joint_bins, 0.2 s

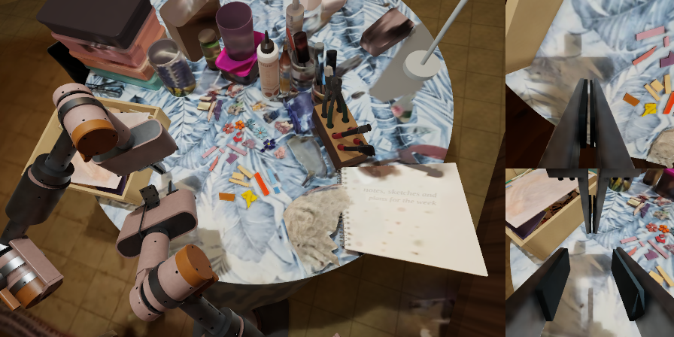R joints 123 -108 -129 -92 -3 81 15, 450 88 172, 65 37 -67, 50 -87 0, 36. L joints -130 -106 129 -78 -17 118 -78, 513 121 141, -2 0 -100, 50 -86 -1, 1. Camera 330 -190 734, 31 13 -94, 9 -99 -11

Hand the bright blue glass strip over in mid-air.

128 128 128 128 128 128 128 118 128 128 128 128 128 128 128 72
